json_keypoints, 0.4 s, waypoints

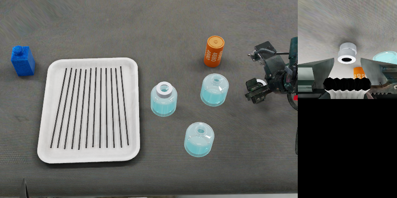R 598 -297 39, 52 25 -82, -46 89 -1, 61. L 247 260 216, 100 0 -10, 0 100 -4, 87. Camera -3 -9 879, 55 1 -83, 1 -100 0
{"right": {"points": [536.3, -327.5, 136.7, 616.9, -332.8, 39.1, 579.8, -261.1, 38.0]}, "left": {"points": [127.2, 260.4, 227.7, 246.6, 313.6, 214.2, 246.6, 206.3, 218.2]}}

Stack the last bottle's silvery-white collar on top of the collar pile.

{"right": {"points": [528.5, -315.7, 205.8, 608.2, -319.1, 107.3, 568.5, -247.4, 106.7]}}
